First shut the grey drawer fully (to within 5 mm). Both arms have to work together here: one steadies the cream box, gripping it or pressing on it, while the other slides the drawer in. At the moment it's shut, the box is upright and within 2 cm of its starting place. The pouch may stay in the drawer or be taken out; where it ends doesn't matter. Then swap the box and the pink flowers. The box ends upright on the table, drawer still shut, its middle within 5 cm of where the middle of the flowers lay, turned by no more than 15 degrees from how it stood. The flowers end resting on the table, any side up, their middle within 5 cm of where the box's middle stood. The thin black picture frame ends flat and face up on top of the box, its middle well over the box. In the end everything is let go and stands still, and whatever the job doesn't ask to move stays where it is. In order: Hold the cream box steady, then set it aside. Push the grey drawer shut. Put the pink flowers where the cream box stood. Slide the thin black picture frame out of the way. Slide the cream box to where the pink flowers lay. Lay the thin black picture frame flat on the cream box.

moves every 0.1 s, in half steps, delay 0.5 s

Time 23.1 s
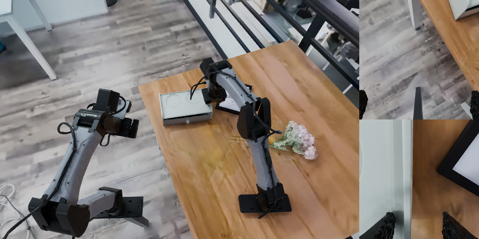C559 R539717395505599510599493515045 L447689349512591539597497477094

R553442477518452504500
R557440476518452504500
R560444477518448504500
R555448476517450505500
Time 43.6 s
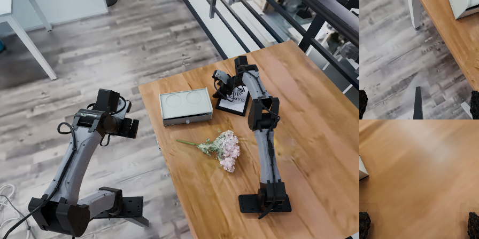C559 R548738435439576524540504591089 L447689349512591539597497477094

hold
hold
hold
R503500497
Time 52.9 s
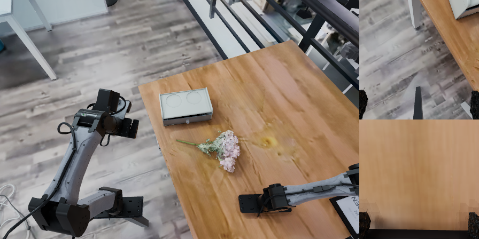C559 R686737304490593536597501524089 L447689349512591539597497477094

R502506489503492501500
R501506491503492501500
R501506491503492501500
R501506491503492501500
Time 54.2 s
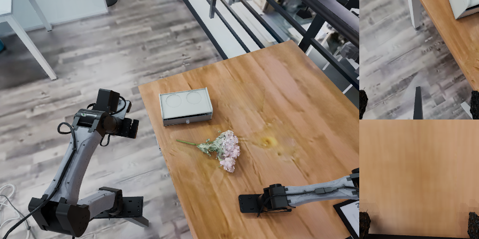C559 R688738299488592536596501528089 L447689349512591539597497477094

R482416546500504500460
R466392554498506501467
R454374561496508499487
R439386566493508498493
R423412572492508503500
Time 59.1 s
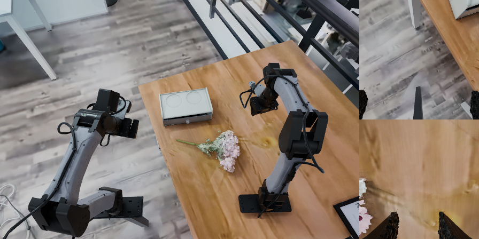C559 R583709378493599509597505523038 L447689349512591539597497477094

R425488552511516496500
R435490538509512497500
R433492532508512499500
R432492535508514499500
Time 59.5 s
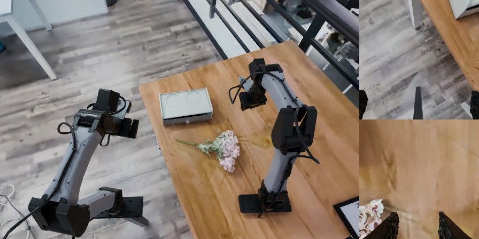C559 R572709385495599511597503522038 L447689349512591539597497477094

R422492544510516499500
R435492533508514499500
R432494528509514501500
R437492526509514501500
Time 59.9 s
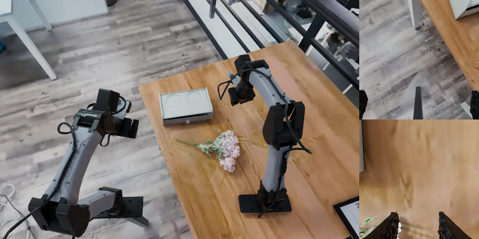C559 R562709391496599514598501521038 L447689349512591539597497477094

R437492533511514500500
R440494530509512501500
R450494520506512500500
R459492515506512500500
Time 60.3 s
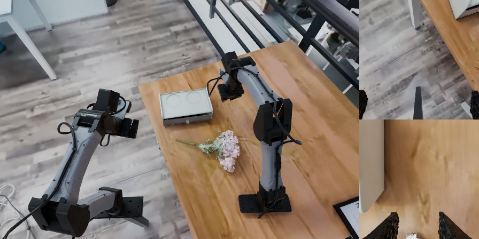C559 R552710397497599516598500519038 L447689349512591539597497477094

R466492512506512500500
R470492511507510502500
R472492512507508502500
R472492512507508502500
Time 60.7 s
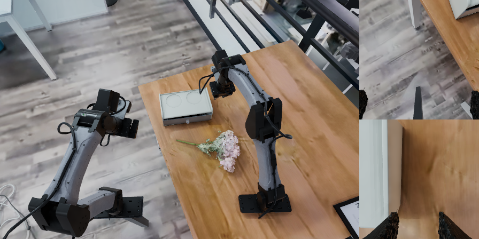C559 R543710402497598519599500516038 L447689349512591539597497477094

R470492513509508501500
R468492511507508502500
R472492510507508502500
R478490510507506502500
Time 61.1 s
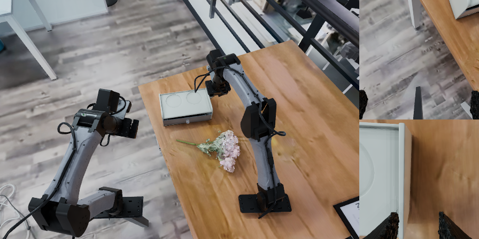C559 R540711403497598519599500514038 L447689349512591539597497477094

R486492503506506500500
R487490505506506500500
R487490505506506500500
R485490505506506500500
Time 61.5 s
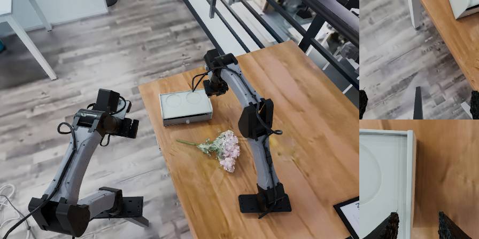C559 R537711404497598520599501514038 L447689349512591539597497477094

R487490505507506502500
R491492505504504501500
R498496505
R500496506
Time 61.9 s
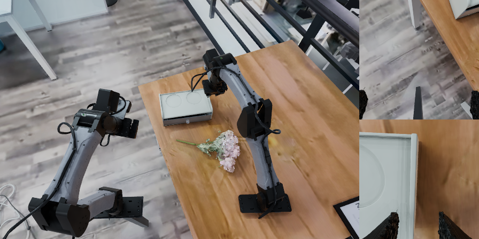C559 R536711404497598520599500513038 L447689349512591539597497477094

R500498506
R499498504
hold
hold
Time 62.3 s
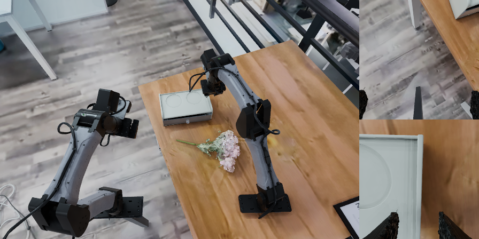C559 R535710404498598522599500511038 L447689349512591539597497477094

hold
hold
hold
hold
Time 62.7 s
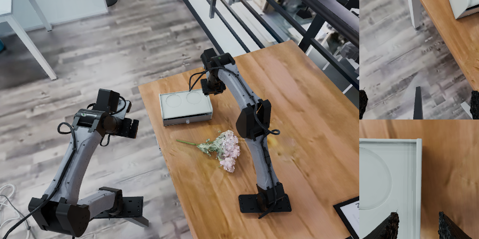C559 R534710404498597523599500511038 L447689349512591539597497477094

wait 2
R500516500
R500528500497500499500
R501534497
R499528503498500501500
R499530504
R498528505
R497528503498500501500
R495520504
R496520506
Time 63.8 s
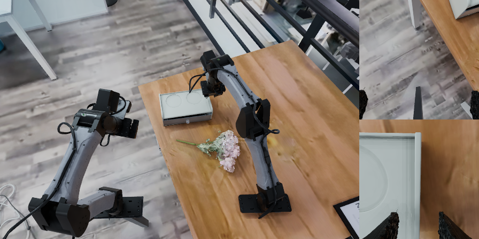C559 R535713404499598520599499511038 L447689349512591539597497477094

R496522506
R497522503
R498520501
R498514501
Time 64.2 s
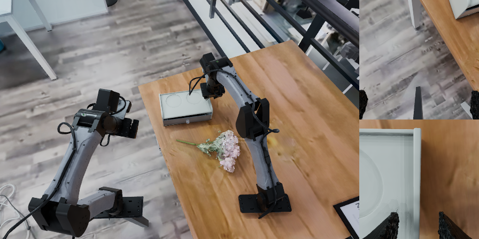C559 R535716403499598519599499511038 L447689349512591539597497477094

R497508503
R496508501
R497506499
R497508499
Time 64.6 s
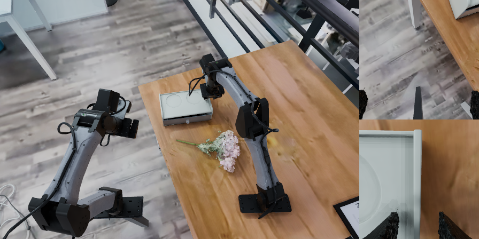C559 R535718404500598519599498511038 L447689349512591539597497477094

R497504499
R497504499
R498504501
R497504499
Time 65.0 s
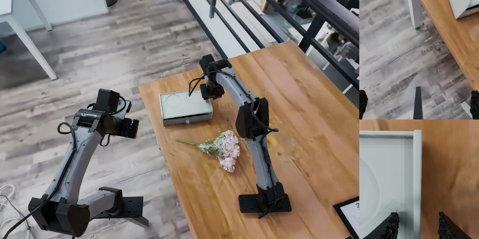C559 R535719404499598519599499511038 L447689349512591539597497477094

R497504499
R497504499
R498504501
R498504501
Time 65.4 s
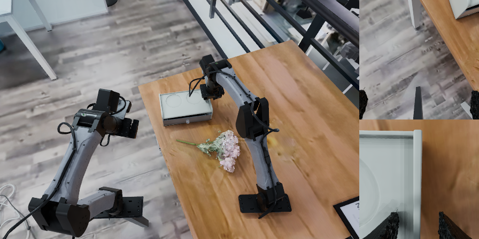C559 R535719404499598519599499511038 L447689349512591539597497477094

R498504501
R497504499
R497504499500498500462
R498504501500498500462
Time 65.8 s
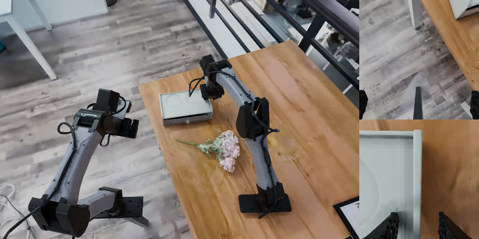C559 R535719404499598520599499511038 L447689349512591539597497477094

R506504498499500496483
R502504495
R502504495
R502504495
R501482496500500500497
R501460497503500501497
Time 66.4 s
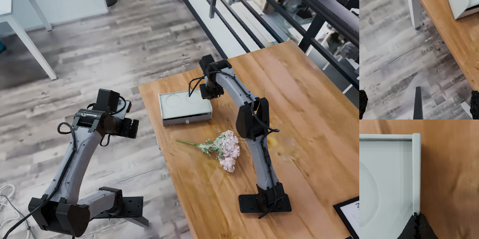C559 R534719405499598521599499511003 L447689349512591539597497477094

R504440501505500502497
R510418505508500504497
R539418509508502504497
R567420516510502503497
R577426519510504505497
R589424524512504504497
R593424522512504504497
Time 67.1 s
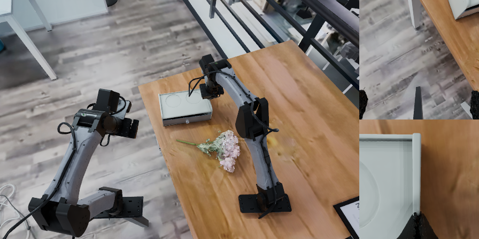C559 R534718405499598520599499511003 L447689349512591539597497477094

R590422519512502504497
R593422516511500502497
R594422513511500502497
R591420510511500502497
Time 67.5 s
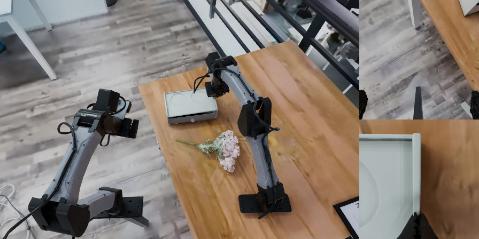C559 R544717407501598518600498509003 L447689349512591539597497477094

R593420510513500502497
R592420508513500502497
R590420508513498502497
R592420503513498502497
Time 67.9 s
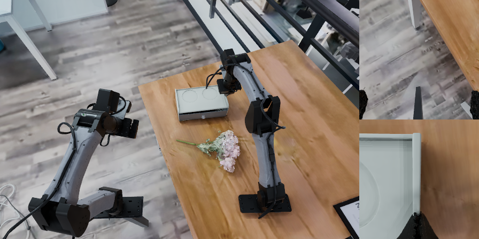C559 R558717410501599516600498506003 L447689349512591539597497477094

R592422502513498502497
R585426500514498504497
R583426494514498504497
R583426488514498504497
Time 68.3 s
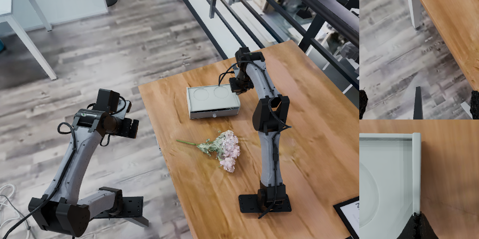C559 R573717411501599515600498504003 L447689349512591539597497477094

R579426485514498504497
R581424478516498503497
R586420474517498500497
R587418471516498498497
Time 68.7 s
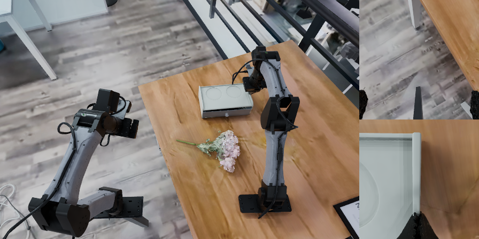C559 R588717410503599514600497502003 L447689349512591539597497477094

R586418467518500498497
R583418464519500500497
R575418461519498500497
R573418459521498499497
